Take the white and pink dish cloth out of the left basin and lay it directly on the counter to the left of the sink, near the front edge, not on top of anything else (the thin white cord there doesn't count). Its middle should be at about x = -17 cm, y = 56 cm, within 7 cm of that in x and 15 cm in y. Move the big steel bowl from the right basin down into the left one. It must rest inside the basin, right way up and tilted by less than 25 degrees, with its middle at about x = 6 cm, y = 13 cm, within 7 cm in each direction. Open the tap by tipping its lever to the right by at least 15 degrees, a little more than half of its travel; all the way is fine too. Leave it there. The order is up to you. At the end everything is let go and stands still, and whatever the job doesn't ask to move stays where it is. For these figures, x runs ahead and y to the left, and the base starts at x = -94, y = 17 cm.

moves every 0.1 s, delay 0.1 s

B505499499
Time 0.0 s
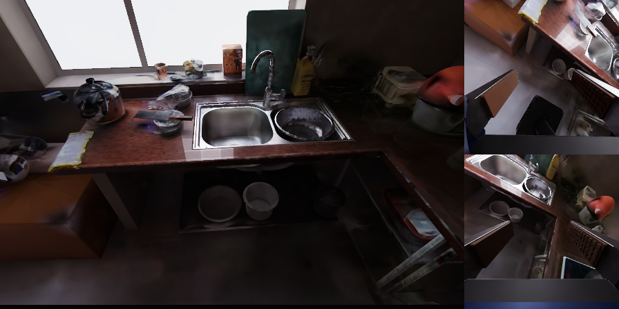C542 R626577324499565576588464531076 L376589318500582557581466549075 E500543

B510498500
B514497500
B517496500
B518496500
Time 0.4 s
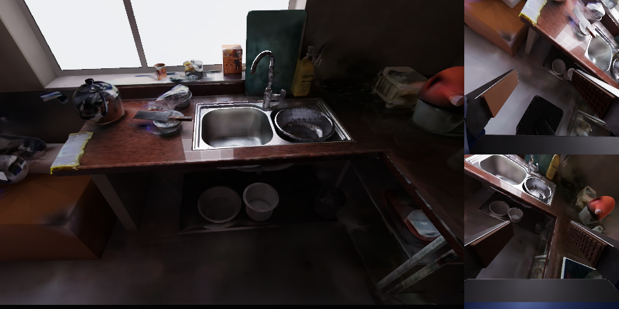C543 R625580332499565576588464532076 L375592324500582557580466549075 E500543

B519496500
B519496500
B519496501
B519496501
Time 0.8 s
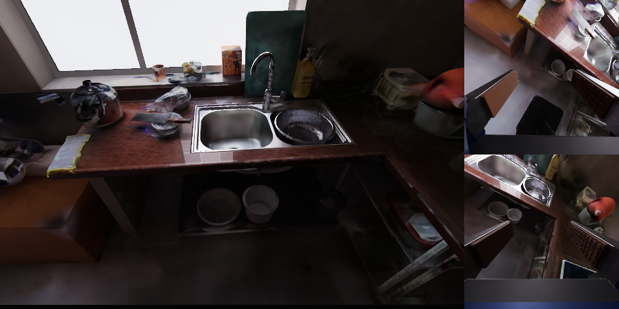C543 R629581326499565576588464532076 L379593318500582557580466549075 E500543

B518496500
B518496500
B518496500
B519496501
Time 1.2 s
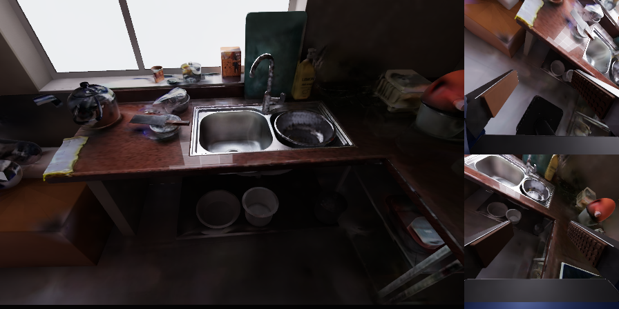C543 R626576330499565576588464532076 L376588321500582557580466549075 E500543

B519496501
B519495501
B519495500
B519495500
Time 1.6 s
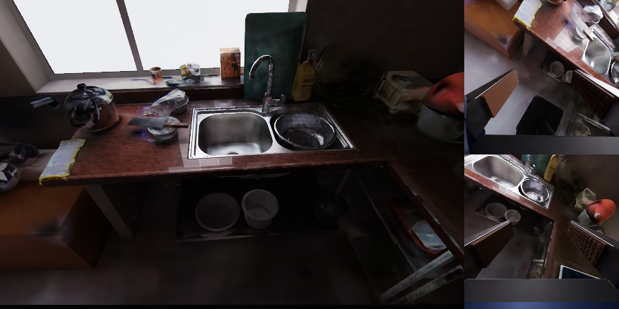C543 R625578332499565576588464532076 L375590324500582557580466549075 E500543

B519496500
B518496501
B518496501
B518496500
